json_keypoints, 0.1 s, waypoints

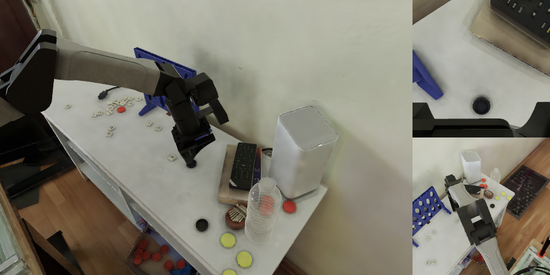R 492 -190 48, 20 -11 -97, -46 -89 1, 48. Camera 206 -599 585, 49 54 -69, 71 -70 -5
{"arm": {"points": [467.5, -176.3, 165.2, 507.4, -159.3, 48.2, 476.5, -219.8, 48.6]}}

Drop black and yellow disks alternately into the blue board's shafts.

{"arm": {"points": [471.5, -181.7, 143.3, 513.1, -164.6, 27.0, 482.1, -225.3, 26.9]}}
